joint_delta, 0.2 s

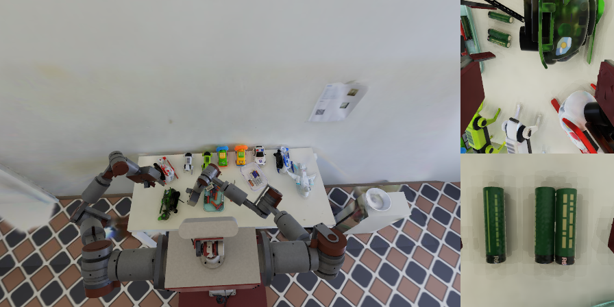R joints 150 -112 -142 -50 41 85 -16, 423 152 36, 10 31 -94, 95 -32 -1, 81. L joints -125 -57 126 -115 -71 101 131, 443 322 192, -5 -42 -91, 13 90 -42, 60. Camera -123 -46 1410, 52 -3 -85, -5 -100 0

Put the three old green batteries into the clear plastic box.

R500498499506498497499498 L503498504500500501500499
